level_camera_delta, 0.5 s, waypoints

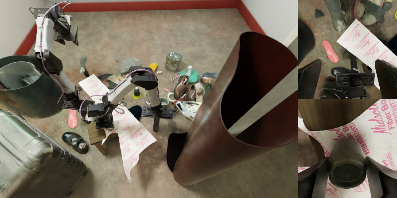R -261 939 414, -33 94 -9, -22 1 97, 56. L -507 650 858, 6 88 47, 99 -1 -12, 87. Camera 1264, 0 84 55, 100 0 0

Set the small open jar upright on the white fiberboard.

R497498502501501503459
